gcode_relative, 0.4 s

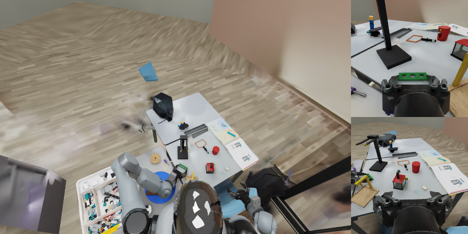R 300 -319 180, 79 24 -57, 28 -96 -1, 101. L 470 11 11, 75 -43 -50, -50 -87 0, 75. Camera -56 63 1292, 64 2 -77, 5 -100 1

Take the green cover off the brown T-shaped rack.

T2 G91 G1 X-0.6 Y-0.3 Z-0.6 A0.1 B0.0 C0.1 S34.5
